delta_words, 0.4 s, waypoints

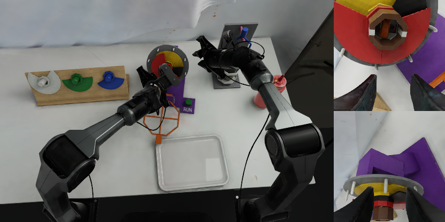R 111 657 508, -48 69 55, 53 72 -44, 34. L -46 717 443, 3 71 70, 57 56 -60, 36. Camera 871, -1 91 42, 100 1 0

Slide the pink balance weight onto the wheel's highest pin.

R right 59 down 4 away 2 tipaway 13 cw 3 tipright 14 close 1 L left 47 down 36 near 19 tipnear 19 ccw 6 tipright 1 close 1
